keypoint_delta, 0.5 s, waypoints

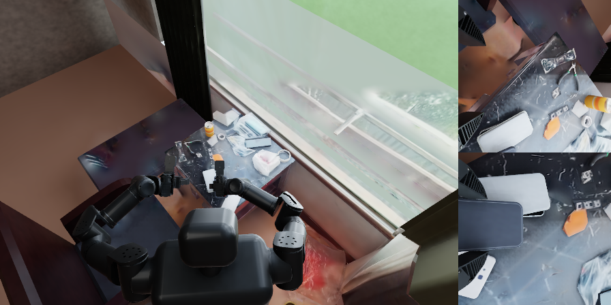R -50 1363 689, -4 89 45, 100 2 7, 71. L -266 1263 679, 6 82 57, 99 0 -11, 87. Camera 1420, 0 83 55, 100 0 0

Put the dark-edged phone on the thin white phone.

R483498531500500483460498512 L500500500505500499496500500
